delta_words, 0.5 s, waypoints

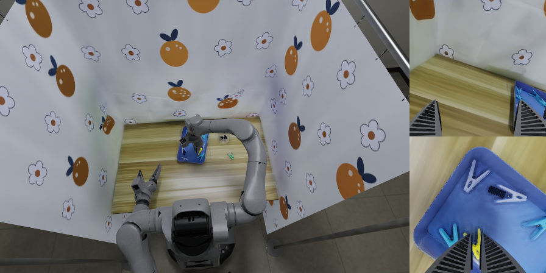R -71 1341 640, 0 100 1, -48 0 88, 12. L -333 1232 468, -4 40 91, 94 -31 18, 119. Camera 1385, -1 88 48, 100 1 0

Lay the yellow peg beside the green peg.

R left 7 down 14 away 1 ccw 1
